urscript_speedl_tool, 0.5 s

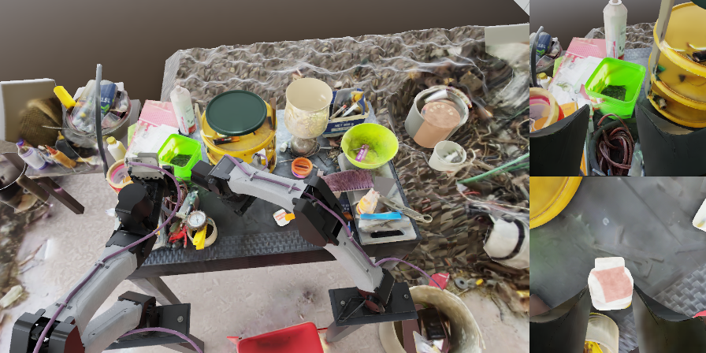R -95 862 459, 20 90 38, 75 10 -65, 43. L -294 703 490, -3 5 100, 100 4 3, 51. Camera 924, -1 84 55, 100 2 0

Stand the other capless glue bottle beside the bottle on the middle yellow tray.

speedl(in_tool([0.029, -0.005, -0.011, 0.38, 0.47, -0.37]), a=5) # right
rq_move(174) # right
speedl(in_tool([0.000, 0.000, 0.000, 0.00, 0.00, 0.00]), a=5) # left
rq_move(103) # left
